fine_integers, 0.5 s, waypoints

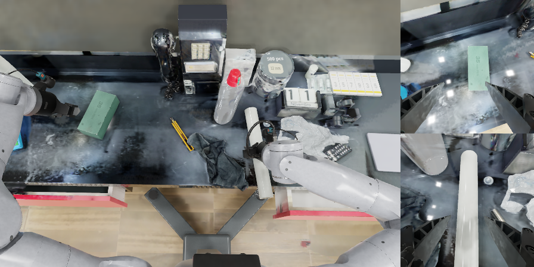R 388 -150 40, 41 5 -91, 11 -99 0, 65. L 475 466 145, 33 -9 -94, -29 -96 -1, 82. Camera 114 43 899, 35 0 -94, 1 -100 0
38761,-15028,4041,-30425,-1695,-6608,6525,47538,46564,14539,30209,-4491,5409,8155

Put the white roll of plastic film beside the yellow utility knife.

38600,-14996,2516,-30439,-1684,-6520,6510,47519,46589,14517,30201,-4487,5402,8256
